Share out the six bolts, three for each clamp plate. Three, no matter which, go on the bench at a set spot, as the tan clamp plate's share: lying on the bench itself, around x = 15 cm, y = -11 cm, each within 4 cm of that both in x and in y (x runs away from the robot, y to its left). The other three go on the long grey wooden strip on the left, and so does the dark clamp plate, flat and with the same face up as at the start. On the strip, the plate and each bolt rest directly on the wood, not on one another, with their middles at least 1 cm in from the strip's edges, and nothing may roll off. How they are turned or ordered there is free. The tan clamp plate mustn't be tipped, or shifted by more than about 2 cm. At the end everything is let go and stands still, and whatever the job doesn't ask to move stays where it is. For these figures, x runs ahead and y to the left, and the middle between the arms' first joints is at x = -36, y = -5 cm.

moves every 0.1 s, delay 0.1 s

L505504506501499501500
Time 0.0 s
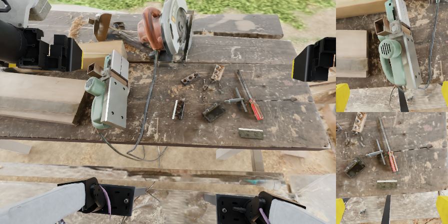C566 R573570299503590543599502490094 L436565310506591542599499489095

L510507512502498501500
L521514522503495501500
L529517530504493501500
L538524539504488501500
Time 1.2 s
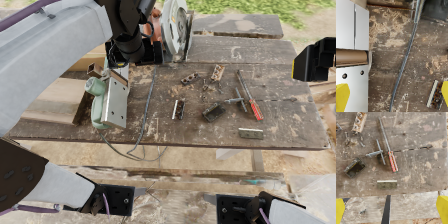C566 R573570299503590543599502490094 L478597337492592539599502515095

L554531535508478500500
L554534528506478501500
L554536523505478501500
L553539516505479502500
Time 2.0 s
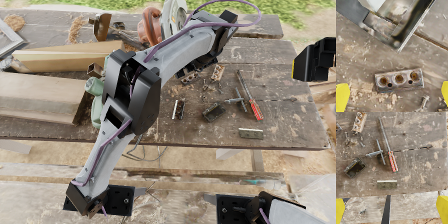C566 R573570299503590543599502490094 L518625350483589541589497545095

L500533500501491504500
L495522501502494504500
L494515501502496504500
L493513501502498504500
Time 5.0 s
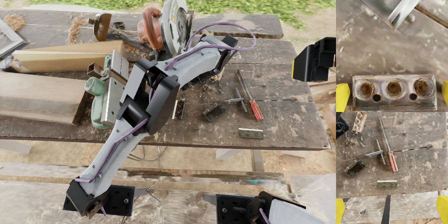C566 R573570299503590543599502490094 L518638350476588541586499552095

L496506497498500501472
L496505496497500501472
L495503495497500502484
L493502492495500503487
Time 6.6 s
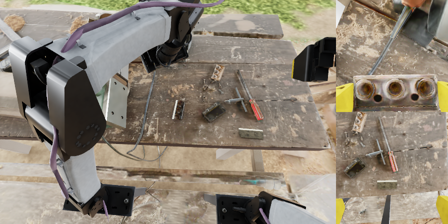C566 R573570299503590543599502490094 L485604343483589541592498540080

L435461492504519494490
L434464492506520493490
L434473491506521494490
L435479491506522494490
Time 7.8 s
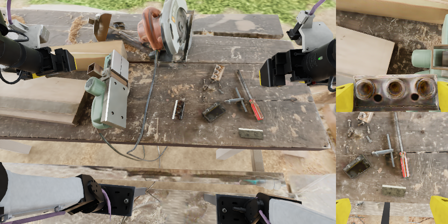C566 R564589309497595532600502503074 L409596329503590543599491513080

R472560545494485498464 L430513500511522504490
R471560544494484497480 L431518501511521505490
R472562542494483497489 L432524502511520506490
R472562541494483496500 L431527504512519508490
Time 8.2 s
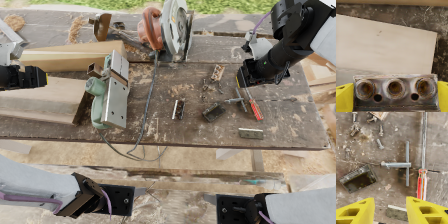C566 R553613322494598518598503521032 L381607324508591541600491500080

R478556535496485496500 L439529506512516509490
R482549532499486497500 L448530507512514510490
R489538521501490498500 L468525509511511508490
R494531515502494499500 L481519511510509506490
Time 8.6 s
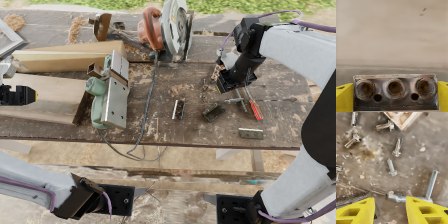C566 R547631329494599510594502533031 L365621321508591541600494492080

R496521509502496499500 L492510510509507503490
R497518503 L500508507508505501490
R497516498 L502506505507504499490
R497515496 L503505504507504498490
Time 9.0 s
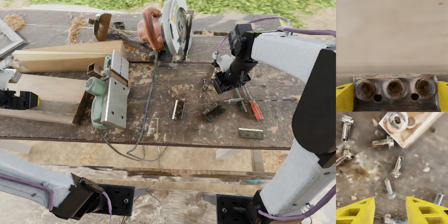C566 R546637333495599513594500535031 L363627322507591541599498488080

R497514496498498500500 L501503506507503499490
R497515496498498500500 L501503506508503499490
R497516496497498500500 L501505505507502499490
R497516495497498500500 L501508505507502499490
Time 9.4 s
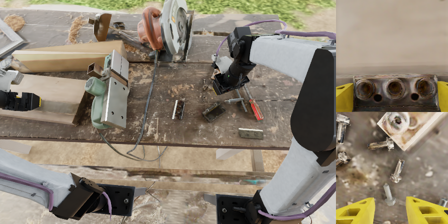C566 R546639333495599513593500536031 L363629322507590542599498487080

R498517494497498500500 L503511503505502498490
R498517493497499500500 L505515501504502497490
R498514494497499500500 L505515500503502497490
R498511495497499500500 L504515500503502497490
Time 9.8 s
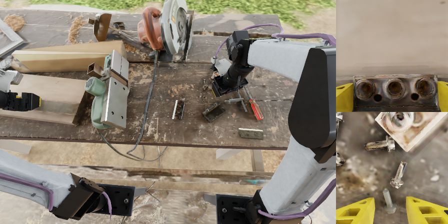C566 R546642333495599513593500536031 L362629322507589544599498487080

R498510494497499499500 L504514499502502498490
R498510495497499499500 L504514499502502498490
R498510495497499500500 L504514499502502498490
R497510494497499500500 L504514499502502498490
R497510495497499500500 L504514499502502498490
R498510495497499500500 L504514499502502498490
R498508494497499500469 L503507497501502497490
R498505494497499500469 L502499494501502497490
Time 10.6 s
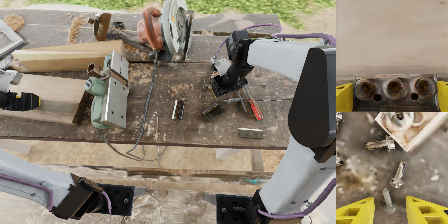C566 R546642333495599513593500536022 L362629322508589545599498486080

R498504493496499500487 L502497495501502497515
R498503492496499500495 L502496497502502498515
R498494491496499500495 L501496498502501498512
R498486490495499500495 L498497499503501499500
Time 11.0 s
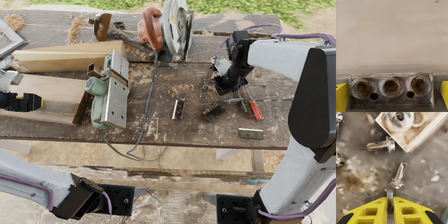C566 R546642333495599513593500536006 L363628322510589544599497485093

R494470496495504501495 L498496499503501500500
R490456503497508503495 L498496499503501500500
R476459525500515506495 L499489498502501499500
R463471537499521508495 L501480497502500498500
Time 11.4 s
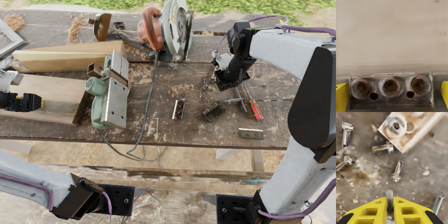C566 R545632337494599514595501530000 L363628322510589544599496485093

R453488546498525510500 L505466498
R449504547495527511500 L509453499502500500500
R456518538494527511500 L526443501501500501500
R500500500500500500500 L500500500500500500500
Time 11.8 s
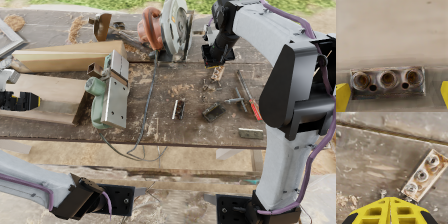C566 R532627356490597521599507512000 L364624320512590541599493486093

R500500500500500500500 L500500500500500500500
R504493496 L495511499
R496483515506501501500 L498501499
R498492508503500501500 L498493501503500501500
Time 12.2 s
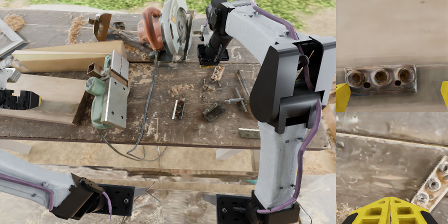C566 R530629357490597520599509510000 L366624320513592538599492486093

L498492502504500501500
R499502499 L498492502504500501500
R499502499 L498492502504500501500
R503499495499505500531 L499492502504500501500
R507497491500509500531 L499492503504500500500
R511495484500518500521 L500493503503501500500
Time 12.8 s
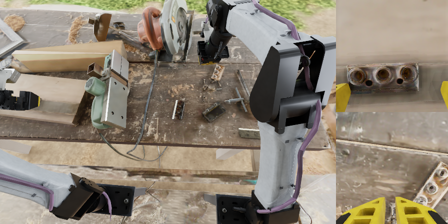C566 R530628358489597521599509508020 L365624320512592538599493487093

R514488481501524500500 L501493503
R516475482505532500500 L501494502
R518467483507538500500 L501494502
R521471480507543501500 L500495501
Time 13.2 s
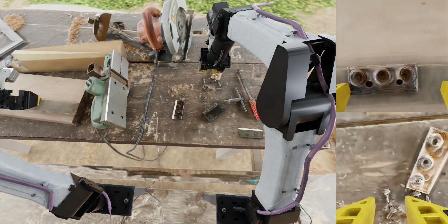C566 R535629349496598519598508481030 L365623320512591540599493486093

R522478477506546501500 L500498501
R522492477505546501500
R520501479504546500500
R516508487505541500500
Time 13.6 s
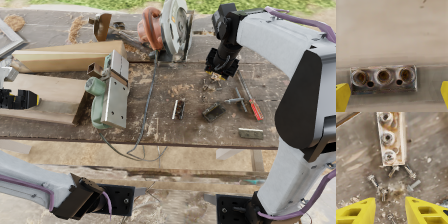C566 R540627342503598520585508447030 L365622320512591541599493486093

R512511493505537500500
R508511497505526500500
R505511499505518500500
R504507499504510499500
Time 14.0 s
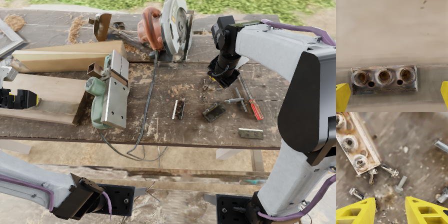C566 R543633338509598519563509423030 L365622320512590541599493486093

R503502499503506498500 L501502499
R502498500502503498500 L501502499
R502497500502502498500
R502497499
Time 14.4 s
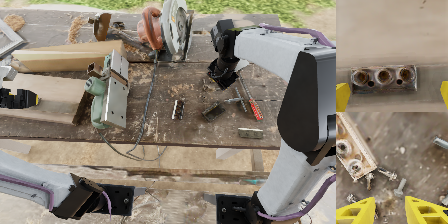C566 R543634338510598520558511419030 L365622320512591541599493486093

R502497499
R502498498
R501497498
R500496499
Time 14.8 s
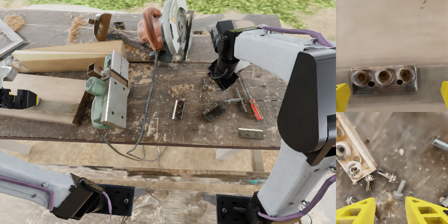C566 R544635338511597520558510419030 L365622320512591541599493486093

R500495500
R500495501
R500496500
hold
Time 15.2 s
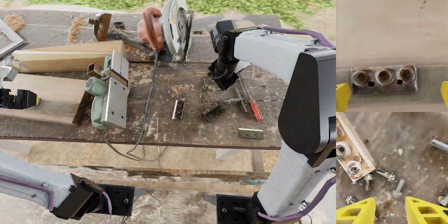C566 R544634338512597521558510419030 L365622320512591541599493486093

hold
hold
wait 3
R500504498
R501507496501499500500
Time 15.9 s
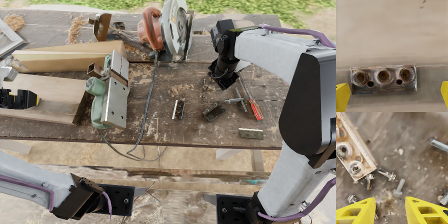C566 R544634338512597521558511419030 L365622320512591541599493486093

R501510494
R501510494
R500508499
R500508502
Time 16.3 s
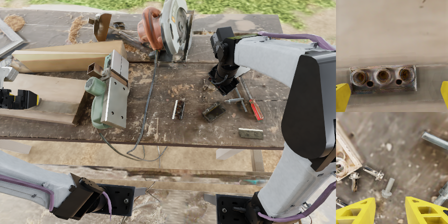C566 R545637334512597520558509419030 L365622320512591541599493486093

R499507504
R499507504
R499507504
R500508504
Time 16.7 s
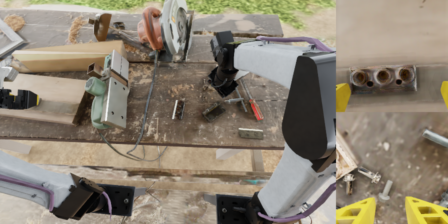C566 R545640334512597521558511419030 L365622320512591541599493486093

R500510503
R500512502
R500515500
R500517500
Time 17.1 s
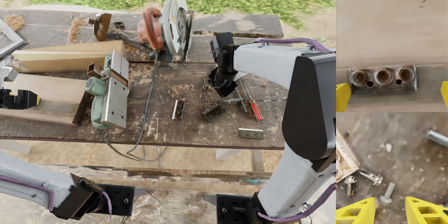C566 R544640335511597523558513419030 L365622320512591541599493486093

R500515500
R500513500
R500513500
R500513500
R500513500
R500513500
R500513500
R500513500
R502507501497499499500 L503497500
R504502502497499499500 L507494500
R504504502497499499496 L513488500
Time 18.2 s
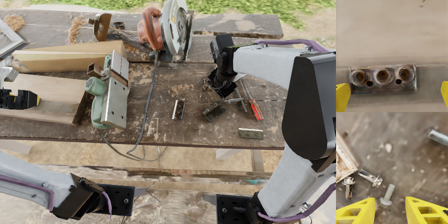C566 R544641335511596524558513419030 L366623320513591540599493486093

R503505502 L516480500
R502505501498499500471 L522470502500499502500
R502506501498499500473 L527464503
R501504500498499500490 L533462501499498501500
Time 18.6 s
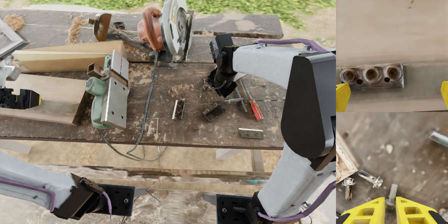C566 R545641335512596523559512420009 L370619320512591539599493485093

R502503499497500500494 L536462500497498499500
R501493498497499500494 L538462498496497499500
R501484497496498501494 L540462498496497499500
R495470503496489502494 L541462498496497500500
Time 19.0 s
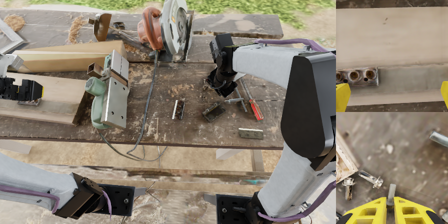C566 R545641335512597522559511420007 L382608321512592537599494484093

R489458511497480503494 L543462498497496500500
R477462526498469504494 L544466499497496501500
R468472535498461505494 L545469499497495501500
R461489540495455504494 L547475498497495501494
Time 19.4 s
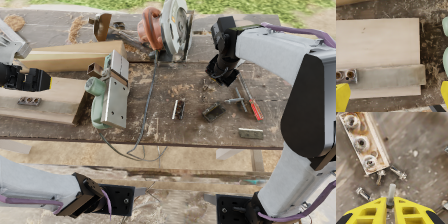C566 R541630343506596526572514432007 L395599322511593535598495483093

R457504537492452503494 L548480498496495500494
R458515532492453502494 L548487497496494500488
R461519527494456502494 L548491497496494500491
R473524515495467502494 L548495496496494500487
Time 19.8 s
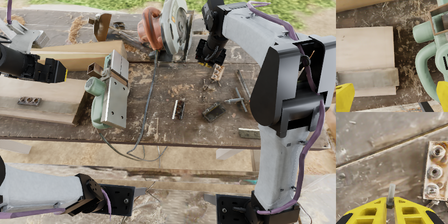C566 R528631362493596526595515473007 L413593323510594531598496483080

R482528507496477502494 L547495497497493501491
R490525497495486502494 L547496498498493501487
R493518497497491502494 L547496499498493501492
R494512498498495503494 L546495499498493501488
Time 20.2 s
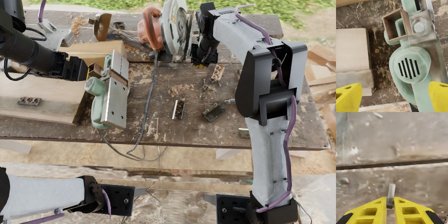C566 R525638363490597521598513488007 L428593322509596528598495482066

R494511499499497503494 L545495500498492502491
R494511499499497503494 L545495499498492502487
R495512499498498503494 L545495500498492502491
R495511499498498503494 L544495502499492501487
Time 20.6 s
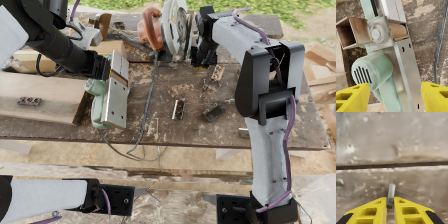C566 R525640363490597521599513490007 L446594322508597524598496482050

R495511498498498503494 L544496505499492501491
R495510497498498503514 L544499507499492501487
R495508496497498503512 L545501507498492501492
R495504497497498503510 L545503506498493501494
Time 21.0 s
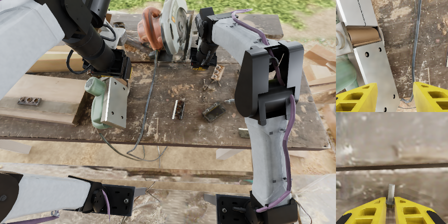C566 R525641363489597521599513490013 L462594322508597522599496483034

R496502496497498502500 L546504506499493502500
R497492496497499502500 L545506506499493502500
R498481495497499502500 L546508506499493502500
R508467492498499501500 L545510507499493501500
